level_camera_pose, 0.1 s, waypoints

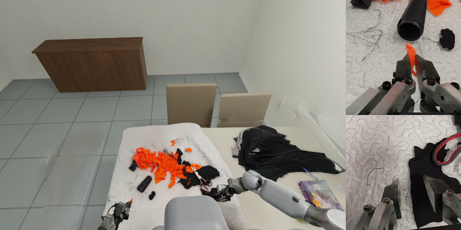R 241 1144 366, -53 85 -3, -5 0 100, 34. L -281 1119 339, 28 58 77, 94 0 -34, 9. Camera 1202, -1 72 69, 100 2 0
R560786341447585497495500600034 L430780335528558577594500466009

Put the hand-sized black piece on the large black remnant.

R559787341447585498495499600034 L430779334527558576594500467000
